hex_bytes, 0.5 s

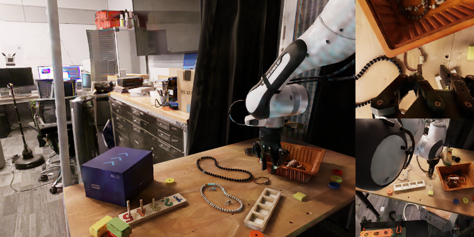R 323 401 785, 3 100 -1, 51 -2 -86, 34. Camera 466, -1 25 97, 100 3 0

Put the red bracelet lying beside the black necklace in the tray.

7FB7FE8077FB7FB818969
